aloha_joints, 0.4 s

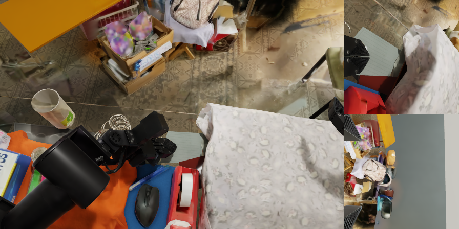R joints 0 -11 -32 -146 -4 66 45, 482 -336 250, 93 26 -26, 27 -96 1, 103. L joints -14 38 -27 -138 11 77 -38, 377 63 31, 28 -56 -78, -89 -46 1, 1. Camera 169 40 750, 40 4 -91, 9 -100 0
[-0.237, 0.662, -0.477, -2.410, 0.192, 1.338, -0.662, 0.01, -0.002, -0.194, -0.553, -2.551, -0.073, 1.156, 0.791, 1.00]

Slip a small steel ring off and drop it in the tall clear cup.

[-0.240, 0.658, -0.471, -2.415, 0.191, 1.331, -0.662, 0.00, -0.002, -0.194, -0.553, -2.551, -0.073, 1.156, 0.791, 1.00]
